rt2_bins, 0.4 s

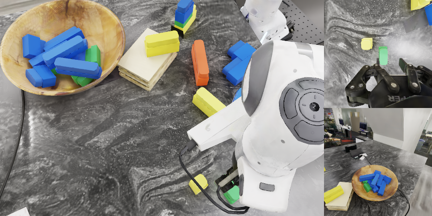R 423 447 93, -2 -1 -100, -99 -10 2, 57. Camera 631 489 685, -21 -40 -89, -89 46 0

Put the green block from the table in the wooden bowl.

0 128 128 128 128 128 128 89
